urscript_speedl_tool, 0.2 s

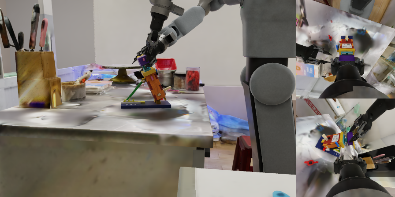R -47 77 1244, -51 46 -72, -61 -79 -7, 45. L -6 45 1144, -27 96 -2, 10 1 -99, 79. Camera 236, 0 18 98, 100 0 0

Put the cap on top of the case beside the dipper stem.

speedl(in_tool([0.000, 0.000, 0.000, 0.00, 0.00, 0.00]), a=5) # right
rq_move(140) # right
speedl(in_tool([0.021, 0.000, 0.018, 0.00, 0.01, -0.01]), a=5) # left
rq_move(159) # left
